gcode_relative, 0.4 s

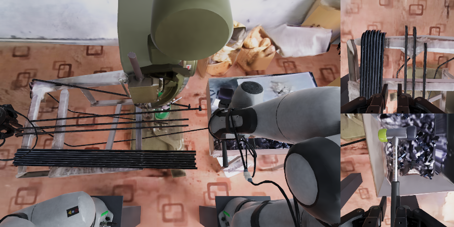R 318 -272 196, -20 1 -98, -8 -100 1, 20. L 314 570 344, 0 -1 -100, 100 6 0, 19. Camera 55 -19 1130, 38 0 -92, 0 -100 0

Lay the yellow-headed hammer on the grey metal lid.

T1 G91 G1 X0.2 Y-0.1 Z0.1 A0.0 B0.0 C0.0 S19.1
T2 G91 G1 X-0.3 Y0.2 Z0.0 A0.1 B0.1 C0.0 S18.7
